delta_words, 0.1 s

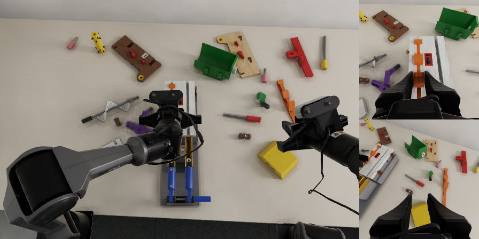R 265 622 245, -25 74 62, 93 1 37, 27. L -29 729 323, 0 76 65, 100 0 1, 20. Camera 840, -1 93 38, 100 1 0

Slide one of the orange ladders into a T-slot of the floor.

R tipaway 0 open 1 L down 1 near 16 ccw 1 tipleft 1 close 3
